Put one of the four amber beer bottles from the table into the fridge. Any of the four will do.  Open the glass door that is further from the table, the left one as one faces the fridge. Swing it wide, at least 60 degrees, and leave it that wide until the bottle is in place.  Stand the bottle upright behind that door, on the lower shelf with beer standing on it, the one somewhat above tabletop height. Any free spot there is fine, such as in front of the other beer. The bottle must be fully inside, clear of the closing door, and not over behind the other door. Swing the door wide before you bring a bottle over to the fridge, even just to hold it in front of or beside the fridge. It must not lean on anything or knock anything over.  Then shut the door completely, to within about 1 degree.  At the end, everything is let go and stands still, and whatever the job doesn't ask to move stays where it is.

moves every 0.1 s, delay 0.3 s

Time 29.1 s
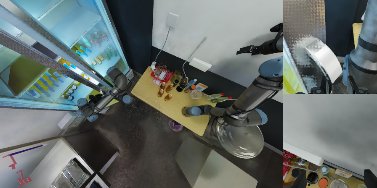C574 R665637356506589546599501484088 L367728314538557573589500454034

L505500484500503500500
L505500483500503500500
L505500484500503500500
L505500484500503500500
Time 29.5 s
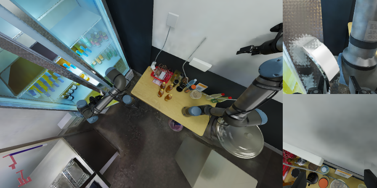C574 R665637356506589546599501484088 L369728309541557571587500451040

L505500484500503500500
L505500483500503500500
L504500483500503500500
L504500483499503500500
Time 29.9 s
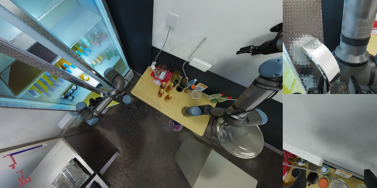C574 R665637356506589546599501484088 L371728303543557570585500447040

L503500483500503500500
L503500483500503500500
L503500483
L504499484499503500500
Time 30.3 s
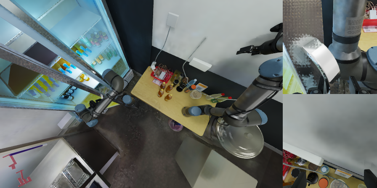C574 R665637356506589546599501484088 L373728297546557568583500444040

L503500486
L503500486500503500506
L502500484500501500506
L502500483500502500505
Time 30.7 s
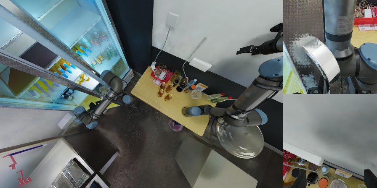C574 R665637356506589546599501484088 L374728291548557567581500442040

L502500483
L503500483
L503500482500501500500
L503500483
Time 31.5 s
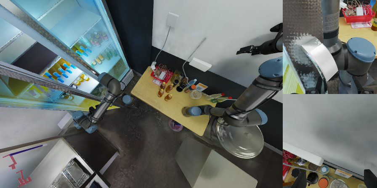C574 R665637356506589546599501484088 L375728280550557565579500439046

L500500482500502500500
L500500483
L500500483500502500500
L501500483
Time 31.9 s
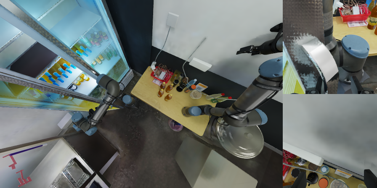C574 R665637356506589546599501484088 L376728274551557564578500437046

L501500485
L500500485499501500500
L500500486499502500500
L499500485
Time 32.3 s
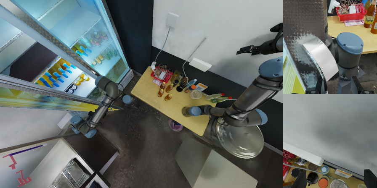C574 R665637356506589546599501484088 L376728268552557563577500436046

L500500487
L499500488500501500500
L499500489
L499500490
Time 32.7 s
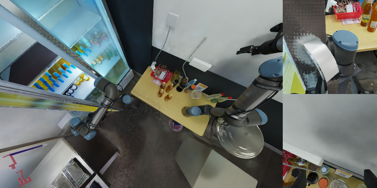C574 R665637356506589546599501484088 L376728263553557562576500435046

L500500491500501500500
L500500492
L500500492
L500500493
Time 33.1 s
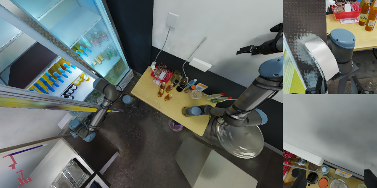C574 R665637356506589546599501484088 L376728260554557562575500434046

L500500494
L500500494
L500500495500501500500
L500500495
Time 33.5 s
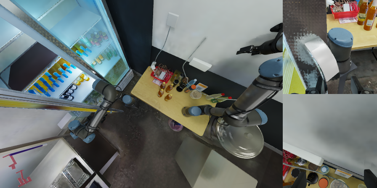C574 R665637356506589546599501484088 L376728257554557561575500434046

L499500497500498500500
L498500498500494500500
L497500499500491500500
L497500498500491500500
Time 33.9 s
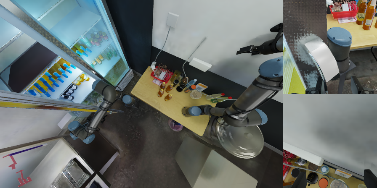C574 R665637356506589546599501484088 L376728256555557561574500433046

L497500498500492500500
L497500500500491500500
L497500502500490500500
L497500502500489500500
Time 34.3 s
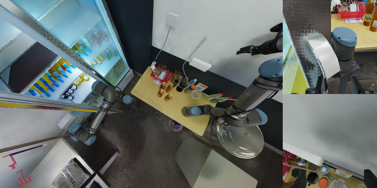C574 R665637356506589546599501484088 L375728255548557566581500441046

L498500503500489500500
L497500502500487500500
L497500503500486500500
L497500502500485500500
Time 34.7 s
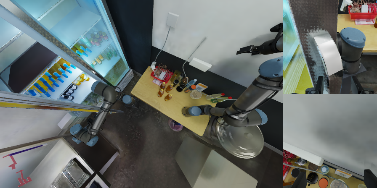C574 R665637356506589546599501484088 L373728255540557572587501451046

L499500502500491500500
L499500501500496500500
hold
hold
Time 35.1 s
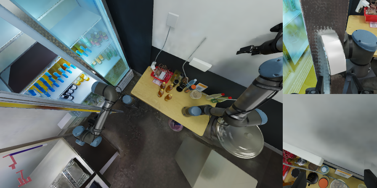C574 R665637356506589546599501484088 L372728256527557578594501467046

hold
L498500501500492500500
L496500501500484500500
L496500501500477500500
L497500500500477500500
L498500500500478499500
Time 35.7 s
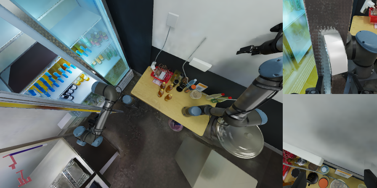C574 R665637356506589546599501484088 L372728256525557578595501470046

L498500500500478499500
L498500500500478500500
L498500500499477500500
L497500499499478500500
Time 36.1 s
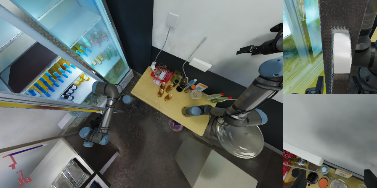C574 R665637356506589546599501484088 L370728257499557582600500501046

L496500499500477500500
L496500498500478500500
L497500498500477500500
L497500497500478500500
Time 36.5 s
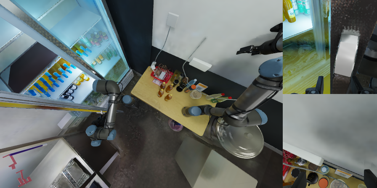C574 R665637356506589546599501484088 L369728256476557578596500529046

L496500497500477500500
L496500496500478500500
L496500495500477500500
L495500492500483500500
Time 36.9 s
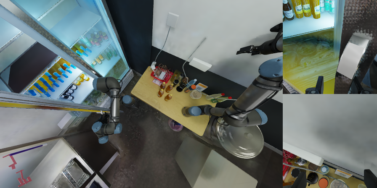C574 R665637356506589546599501484088 L368728256458557570586500552046

L494500490500488500500
L496501489500497500500
L497500488
L500500500
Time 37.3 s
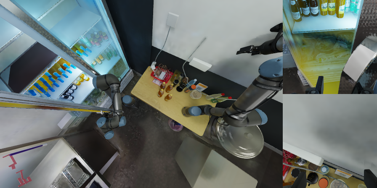C574 R665637356506589546599501484088 L366728254440557556568500573046

L500500500
L503500508
L502500502
hold
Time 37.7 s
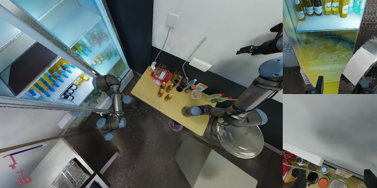C574 R665637356506589546599501484088 L366728251439557554567500575045

hold
hold
hold
hold
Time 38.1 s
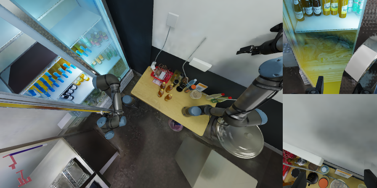C574 R665637356506589546599501484088 L366728253439557555567500575046

hold
L500501499
L499501499
L498501498
L498501498500499499500
L498501497
L499500496
L499500496500501500500
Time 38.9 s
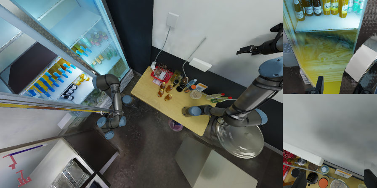C574 R665637356506589546599501484088 L366728252439557554566500575046

L499500494
L498500490500503500500
L498499486500503500500
L497499483500504500500
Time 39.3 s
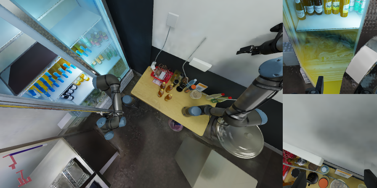C574 R665637356506589546599501484088 L365729251439558554566500575046

L497500484500503500500
L497500484500503500500
L497500484500503500500
L497499483500504500500
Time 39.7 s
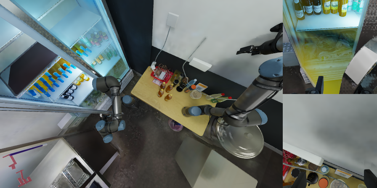C574 R665637356506589546599501484088 L365728246441558556569500573046

L498500488
L498500488500503500500
L497500488
L496500484500503500500
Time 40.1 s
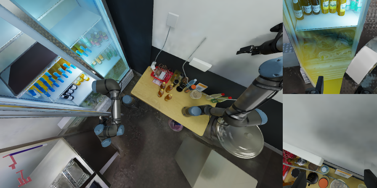C574 R665637356506589546599501484088 L364728241443558559572500570046

L496500484500503500500
L495500483500504500500
L496500484500504500500
L496500484500504500500
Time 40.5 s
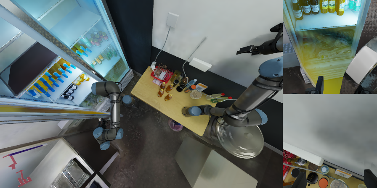C574 R665637356506589546599501484088 L363729236445557560574500568046

L497500488
L496500488500502500500
L496500487500503500500
L494500484500503500500
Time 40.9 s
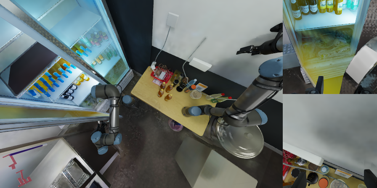C574 R665637356506589546599501484088 L361729230447557563577500564046

L494500484500504500500
L494500485500503500500
L495500484500504500500
L495500485500503500500
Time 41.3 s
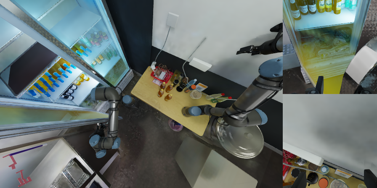C574 R665637356506589546599501484088 L359729225449557564579500562046

L496500489
L495500489500502500500
L494500488500503500500
L493500484500504500500
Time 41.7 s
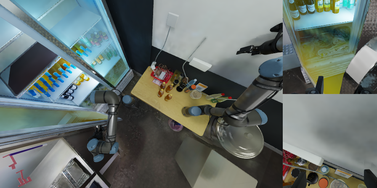C574 R665637356506589546599501484088 L358729220452557566581500559046

L493500485500504500500
L494500485500504500500
L493500485500503500500
L493500485500503500500
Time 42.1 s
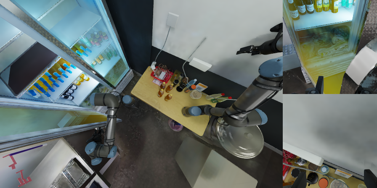C574 R665637356506589546599501484088 L356729215454557568583500556046

L495500489
L500499489500503500519
L505499489500503500519
L507498487500504500518
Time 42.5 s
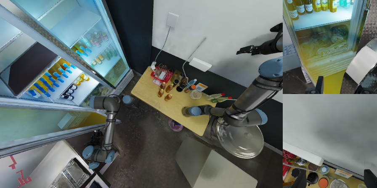C574 R665637356506589546599501484088 L353728210457558569585500553046

L507499490500503500505
L511483483500506500500
L516468475500508500500
L512472479500507500500
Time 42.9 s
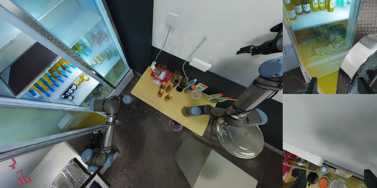C574 R665637356506589546599501484088 L355728206459558571587500550064

L506489491
hold
hold
hold
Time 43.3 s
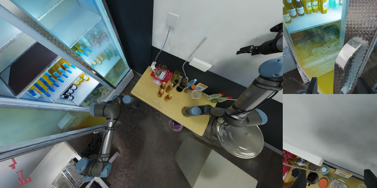C574 R665637356506589546599501484088 L359720199465558574590500543064

L502501500501500499500
L507502500502498496500
L514504500504496493500
L523505499506493489500
L530506499508492486500
L537508500510490482500
L543509501511489479500
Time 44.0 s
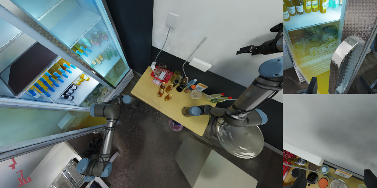C574 R665637356506589546599501484088 L362721199466557575589494545064

L548510502512487477500
L552509504513487475500
L556509506514486473500
L559508508514486471500
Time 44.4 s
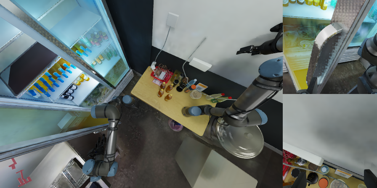C574 R665637356506589546599501484088 L373723199469555577581473552064

L561509509515485470500
L561507512515486469500
L561506514515486469500
L561506515514487469500
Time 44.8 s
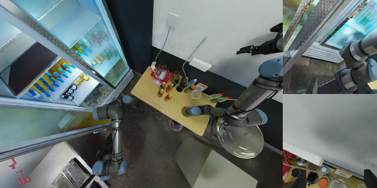C574 R665637356506589546599501484088 L395727202474551582552436556064

L560505516514488469500
L558503518514489469500
L555503519513490471500
L552503519512490472500
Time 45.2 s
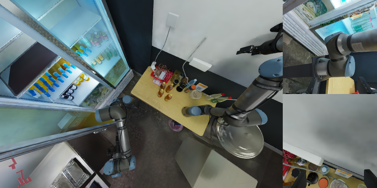C574 R665637356506589546599501484088 L417730207478544587513413548064

L549502518511492474500
L545501518510493475500
L541501517509494478500
L536501516508495481500
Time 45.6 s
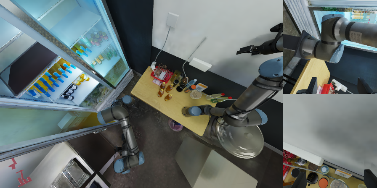C574 R665637356506589546599501484088 L437731213482537591475409532064

L530500514507496484500
L523500512505497487500
L517500509504497490500
L511500505502498494500
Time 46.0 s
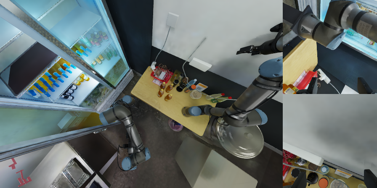C574 R665637356506589546599501484088 L451731219485531594449416520064

L505500502501499497500
hold
hold
hold
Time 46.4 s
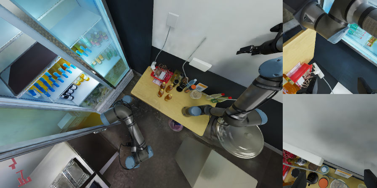C574 R665637356506589546599501484088 L457731222486529595439422515064

hold
L507500500501500499500
L527501500502497495500
L555502501504493489500
L585504506507490483500
L607507516509488479500
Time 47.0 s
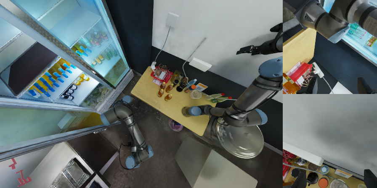C574 R665637356506589546599501484088 L457732222486529595439422514064

L626511530511486476500
L636514547512485474500
L640517566514485473500
L589511549510491483500
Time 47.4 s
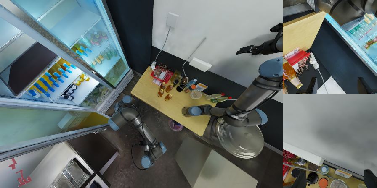C574 R665637356506589546599501484088 L489734226480524595423437499064

L585513560510492484500
L587517575511491483500
L577516568509492485500
L565516570508493486500
